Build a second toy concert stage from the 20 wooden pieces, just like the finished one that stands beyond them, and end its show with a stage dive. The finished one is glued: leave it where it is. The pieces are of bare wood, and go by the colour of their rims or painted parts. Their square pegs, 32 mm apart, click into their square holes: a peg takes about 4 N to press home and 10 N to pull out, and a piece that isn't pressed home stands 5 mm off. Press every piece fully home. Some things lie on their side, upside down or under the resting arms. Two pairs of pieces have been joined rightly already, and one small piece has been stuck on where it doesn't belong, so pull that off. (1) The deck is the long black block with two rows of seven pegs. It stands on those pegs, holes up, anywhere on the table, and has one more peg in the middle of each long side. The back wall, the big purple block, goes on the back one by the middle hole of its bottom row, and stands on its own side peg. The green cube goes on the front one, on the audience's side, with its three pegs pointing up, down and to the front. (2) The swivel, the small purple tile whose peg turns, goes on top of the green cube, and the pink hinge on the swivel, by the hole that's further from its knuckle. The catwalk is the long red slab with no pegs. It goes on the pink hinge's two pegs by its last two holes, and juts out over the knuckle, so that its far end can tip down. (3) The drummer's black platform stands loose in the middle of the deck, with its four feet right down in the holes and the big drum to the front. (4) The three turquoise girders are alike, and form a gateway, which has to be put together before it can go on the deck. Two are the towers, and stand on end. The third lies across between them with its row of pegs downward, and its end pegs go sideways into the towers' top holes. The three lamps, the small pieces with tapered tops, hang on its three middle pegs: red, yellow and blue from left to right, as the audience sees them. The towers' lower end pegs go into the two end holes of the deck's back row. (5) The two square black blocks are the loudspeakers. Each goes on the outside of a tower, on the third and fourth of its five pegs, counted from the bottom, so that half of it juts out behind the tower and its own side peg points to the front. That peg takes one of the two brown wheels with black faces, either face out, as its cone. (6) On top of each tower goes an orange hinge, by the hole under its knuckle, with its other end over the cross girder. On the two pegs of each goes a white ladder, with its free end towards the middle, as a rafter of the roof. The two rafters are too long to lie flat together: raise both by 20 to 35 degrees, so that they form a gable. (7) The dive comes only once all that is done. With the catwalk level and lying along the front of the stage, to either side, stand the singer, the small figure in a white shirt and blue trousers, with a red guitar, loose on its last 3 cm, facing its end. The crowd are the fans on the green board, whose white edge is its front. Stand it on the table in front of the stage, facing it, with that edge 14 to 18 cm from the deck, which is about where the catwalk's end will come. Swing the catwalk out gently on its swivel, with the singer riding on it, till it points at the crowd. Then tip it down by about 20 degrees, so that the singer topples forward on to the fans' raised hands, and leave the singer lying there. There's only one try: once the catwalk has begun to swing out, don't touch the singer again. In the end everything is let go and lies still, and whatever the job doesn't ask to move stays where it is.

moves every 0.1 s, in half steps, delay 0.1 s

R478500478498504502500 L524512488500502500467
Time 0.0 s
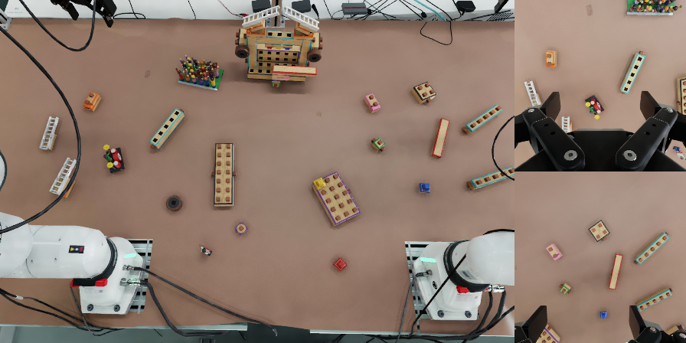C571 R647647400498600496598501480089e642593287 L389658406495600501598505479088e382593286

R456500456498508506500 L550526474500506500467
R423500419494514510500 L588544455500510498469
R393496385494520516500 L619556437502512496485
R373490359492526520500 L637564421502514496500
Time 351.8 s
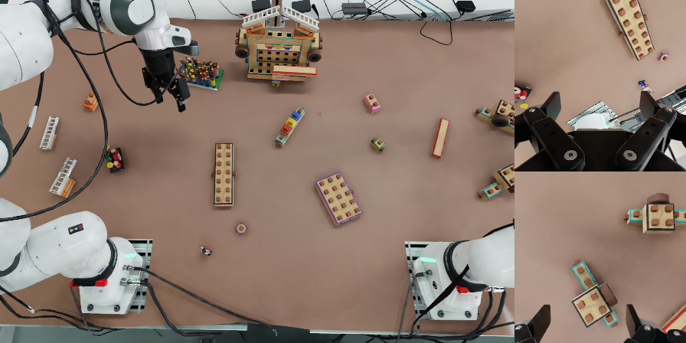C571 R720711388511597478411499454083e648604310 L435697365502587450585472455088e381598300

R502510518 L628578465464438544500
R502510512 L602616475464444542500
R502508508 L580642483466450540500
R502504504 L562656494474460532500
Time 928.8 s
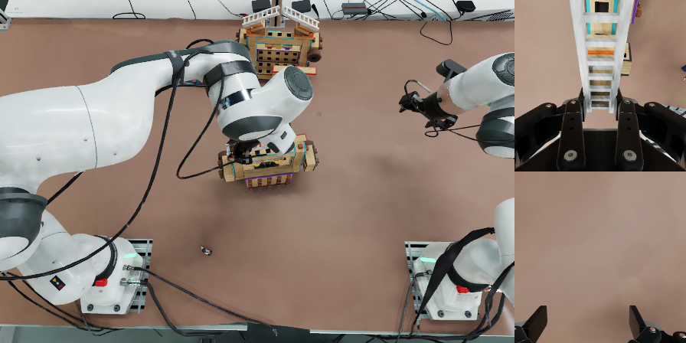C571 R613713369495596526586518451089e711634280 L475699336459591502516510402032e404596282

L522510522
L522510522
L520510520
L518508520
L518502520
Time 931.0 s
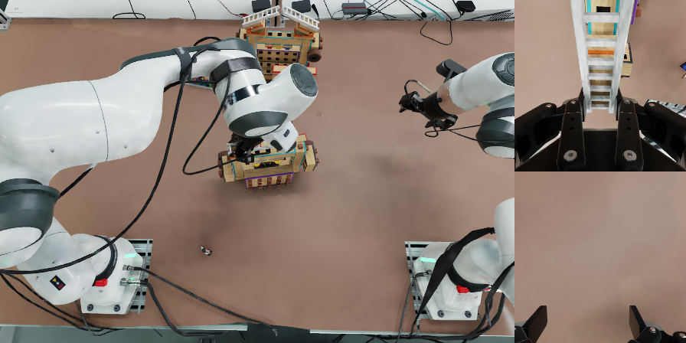C571 R613713369495596526586518451089e711634280 L476700336456590499516506401032e406597285

L500510500488502510490
L500514498490502508490
L498516496492504506490
L496520494492504506490
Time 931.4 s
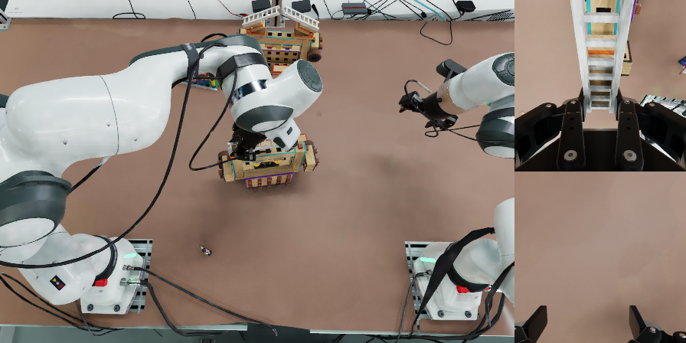C571 R613713369495596526586518451089e711634280 L476700337453588496516504401032e409599287

L496518494492504502490
L494518496494504498490
L496518494498504500490
L496518492504502502490
L498518492502502508490
L500516494498502514490
L500514498492502514490
L500512500486502512490
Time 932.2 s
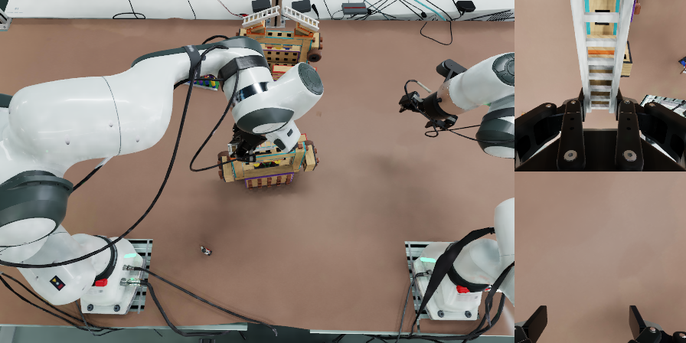C571 R613713369495596526586518451089e711634280 L476701336452588496515504401032e409599288

L498512502484502504490
L494512502484502498490
L492512498490502492490
L492512494498502488490
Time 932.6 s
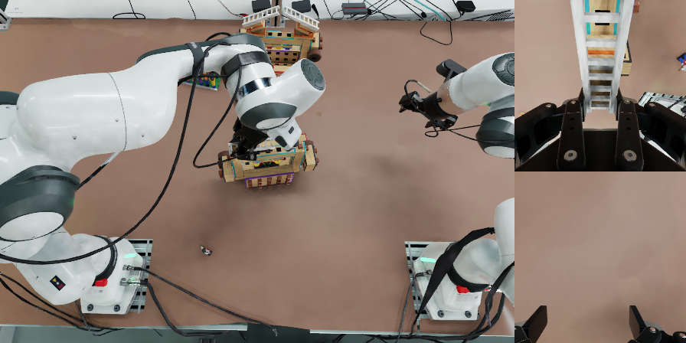C571 R613713369495596526586518451088e711634280 L476701337452587493516501401032e410600289

L494512490502502494490
L494512488508504500490
L494512490502502504490
L496512494498502506490
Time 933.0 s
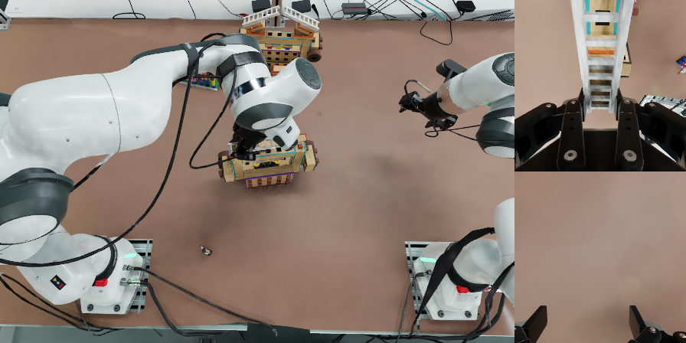C571 R613713369495596526586518451088e711634280 L476701337454588494516502401032e409599288

L498508498498504506490
L500506500498504506490
L500504500498504506490
L502502502498504506490
L502502502498504506490
L502502500498504506490
L502502502498504506490
L502502502498504506490
L502502502498504506490
L502502500498502504490
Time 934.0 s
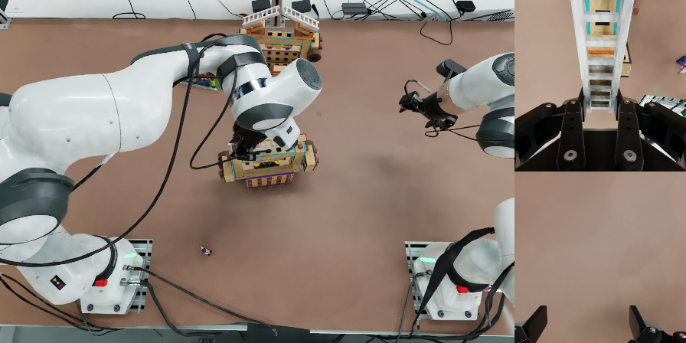C571 R613713369495596526586518451088e711634280 L476701337453588494516502401032e409599288

hold
L500502500500502498490
L500502500502500492490
L498502500502500482490
L498502500504500472490
L496502500504500460490
L494502498506500452490
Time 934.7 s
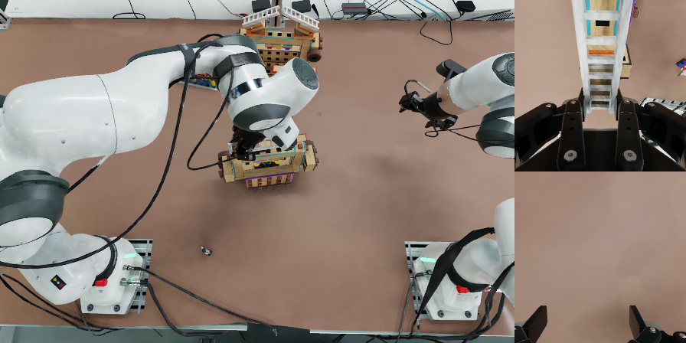C571 R613713369495596526586518451088e711634280 L476701337457590495516502401032e407598286

L492502498506500448490
L488500496508500446490
L488500494508500448490
L486502492508500452490
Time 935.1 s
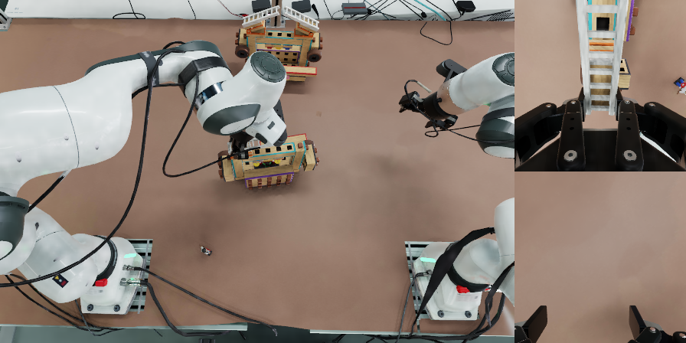C571 R613713369495596526586518451088e711634280 L476701338481598498516501401032e396593276

L486502492506500460490
L488502492504500468490
L488502494502500476490
L488502496502500482490
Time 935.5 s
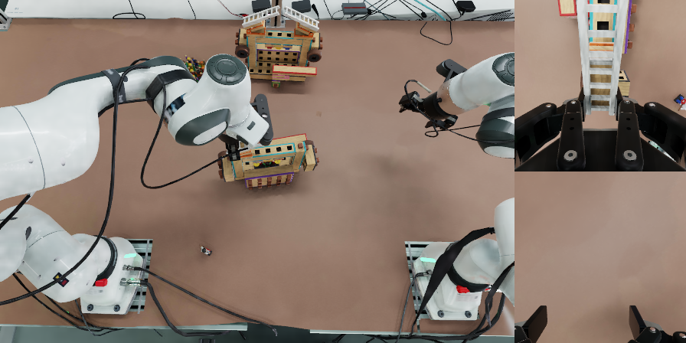C571 R613713369495596526586518451088e711634280 L476701337496600501517501401032e390591269

L490502496500500488490
L490502496500500492490
L490502496500500494490
L490502496498500494490
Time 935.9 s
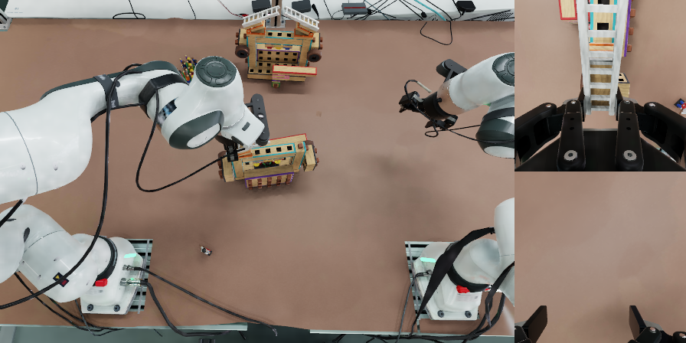C571 R613713369495596526586518451088e711634280 L476701337500600502517502401032e388591267

L490502496498500494490
L490502496498500494490
L490502496498500494490
L490502496498500494490
L490502496
L490502496
L490502496
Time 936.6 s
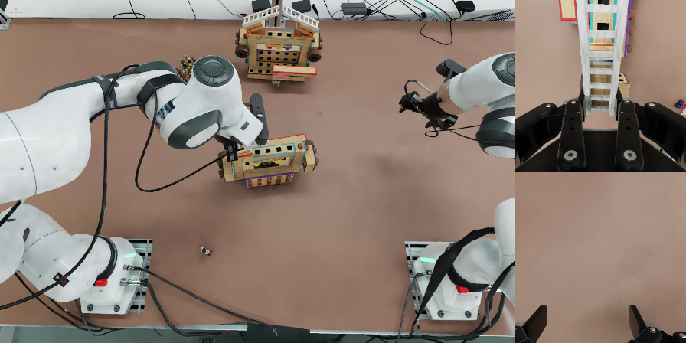C571 R613713369495596526586518451088e711634280 L476701337501600501517501401032e387590266

L490502496
L490502496
L490502496500500490490
L488504494502500484490
L488504494502500476490
L488504494504500470490
L488504494504502474490
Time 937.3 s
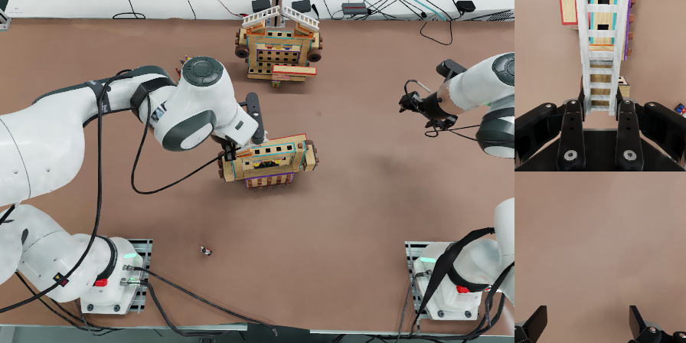C571 R613713369495596526586518451088e711634280 L476701337508600502517501401032e385590264

L488504492504502478490
L490504492502502486490
L490504492502500492490
L490504494
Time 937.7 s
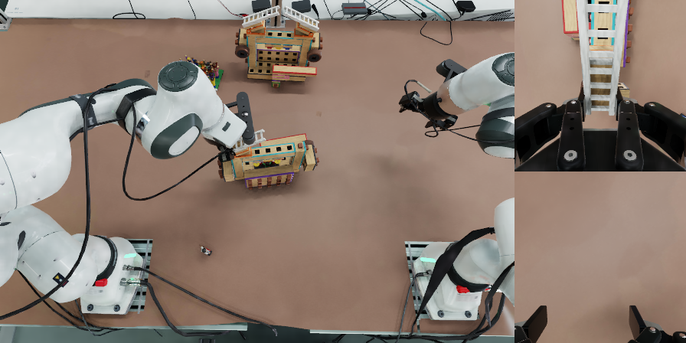C571 R613713369495596526586518451088e711634280 L475701337518598504517501401032e382590261

L490504494
L490504494
L490504494
L490504494
L490504494
L490504494
L490504494
L490504494
L490504494
L490504494
L492504494498500504490
L492504494498500510490
L492502494496500518490
L494502496496500526490
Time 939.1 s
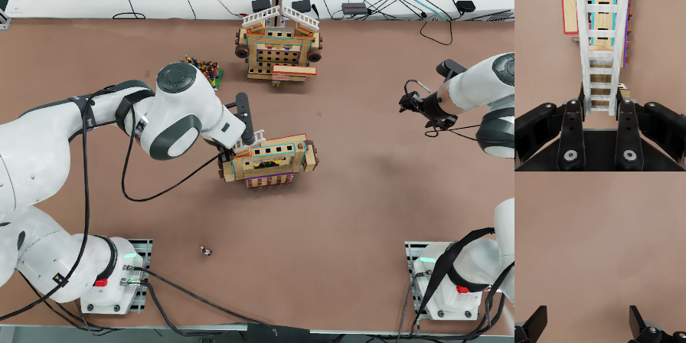C571 R613713369495596526586518451088e711634280 L475701337518598504517501401032e382590261

L494502498496500528490
L498502500494500524490
L496502500494498518490
L494502500496498514490
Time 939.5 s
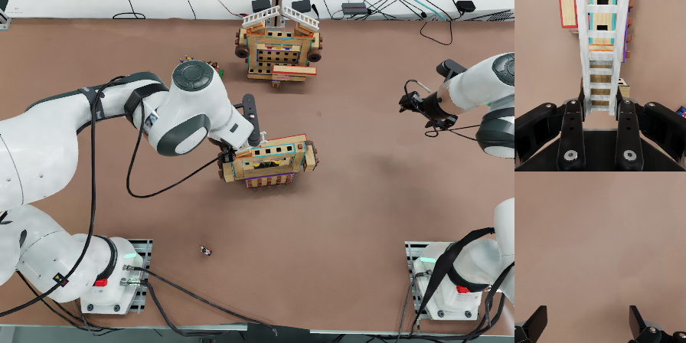C571 R613713369495596526586518451088e711634280 L476701337509600503516501401032e384590263

L492502498498498512490
L492502498498498510490
L492502498498498510490
L492502498498498508490
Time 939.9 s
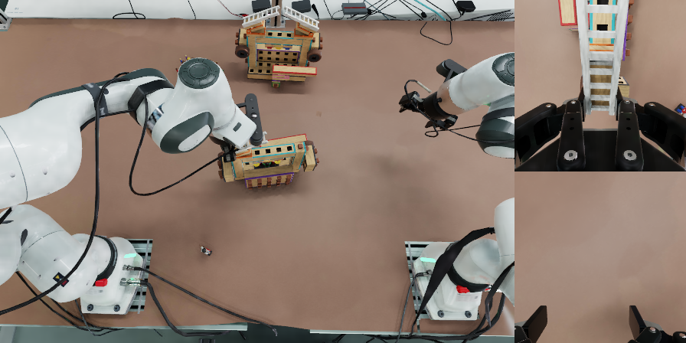C571 R613713369495596526586518451088e711634280 L476701337506600502516501401032e385590264

L494502498
L494502498
L494502500
L496502500
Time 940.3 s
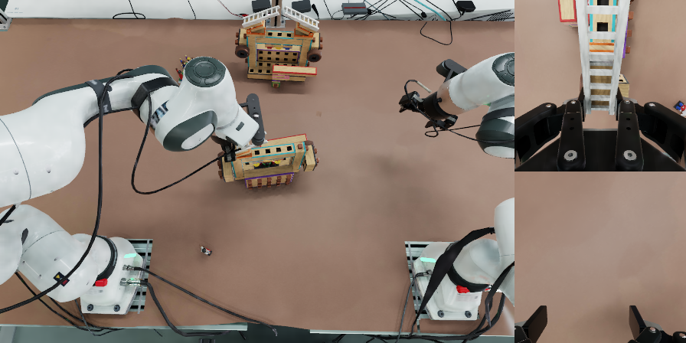C571 R613713369495596526586518451088e711634280 L475701337504600501516501401032e386590265

L496502500
hold
hold
L500502500500500500519
L500500500500500500519
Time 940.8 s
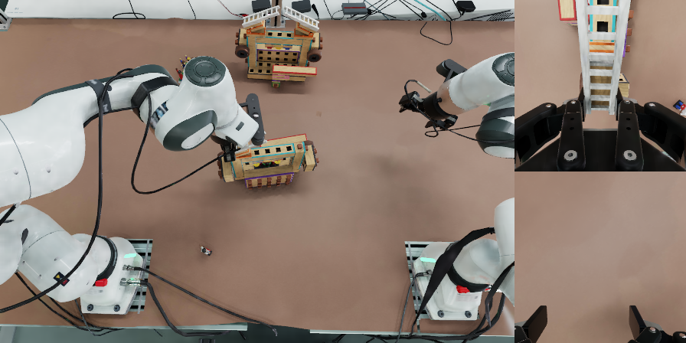C571 R613713369495596526586518451088e711634280 L475701337504600501517500401032e386590265

L502500502500500500519
L506498504502500498512
L514490506504500494500
L518482504506502492500
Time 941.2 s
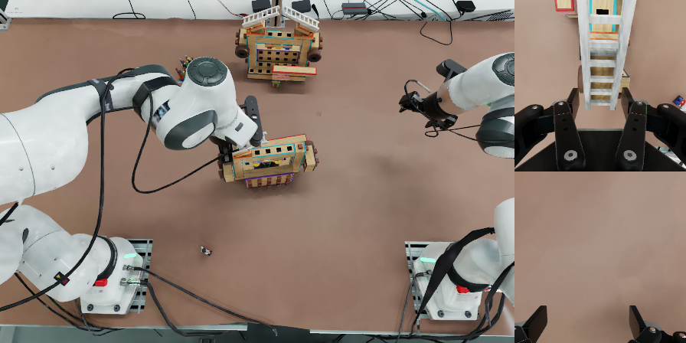C571 R613713369495596526586518451088e711634280 L473704336500600499517499401051e387590266

L520480504506502492500
L520478504506502492500
L514480502506502494500
L510484500
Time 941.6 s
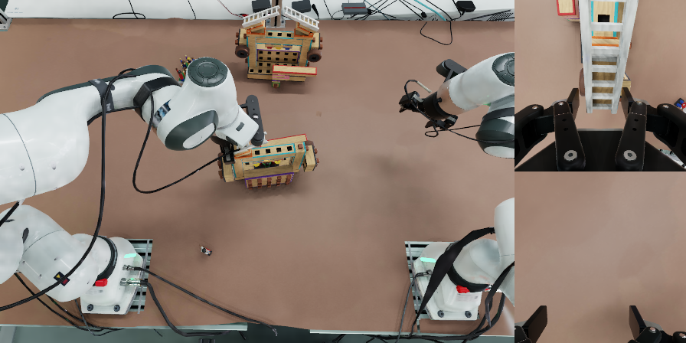C571 R613713369495596526586518451088e711634280 L474703337502600500517500401051e387590266

L504490498
L502496498
hold
L498504498
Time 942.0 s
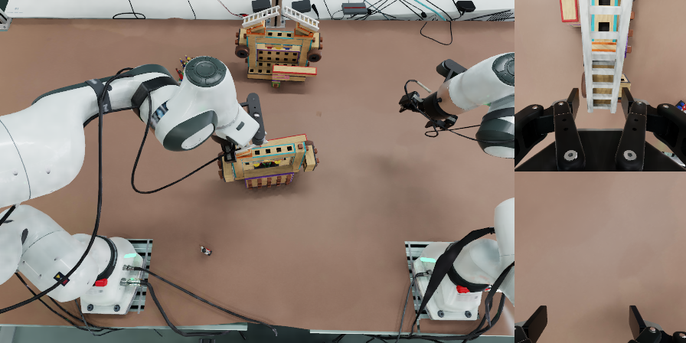C571 R613713369495596526586518451088e711634280 L475701337504600502516502401051e386590265

L498506498
L498506498
L498506498
L498506498
L498504500
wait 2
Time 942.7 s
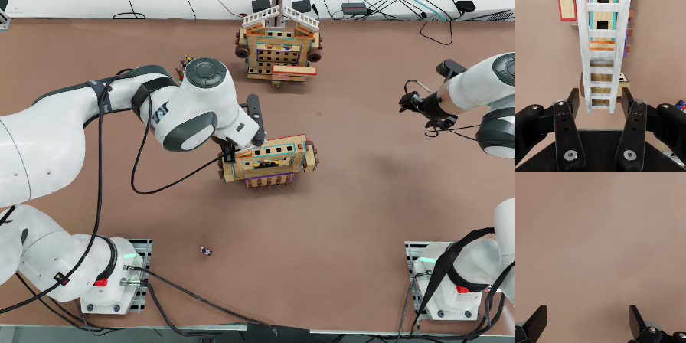C571 R613713369495596526586518451088e711634280 L475701337503600502516501401051e386590264

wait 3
L500492498
L500484498
L500472498
L500460498
L498452498
L498448496
